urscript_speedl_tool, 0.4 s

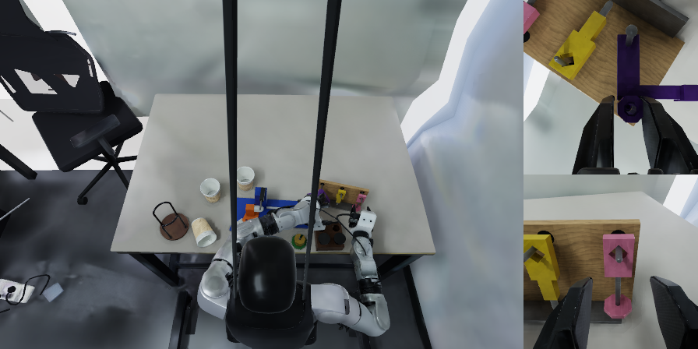R 323 961 435, 22 18 96, 97 0 -23, 38. L 188 949 474, 49 57 66, -82 55 14, 18. Camera 1061, -1 86 51, 100 2 0

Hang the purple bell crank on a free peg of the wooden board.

speedl(in_tool([0.000, 0.000, 0.000, 0.00, 0.00, 0.00]), a=5) # right
rq_move(130) # right
speedl(in_tool([-0.010, 0.001, 0.014, 0.00, 0.00, 0.00]), a=5) # left
rq_move(242) # left
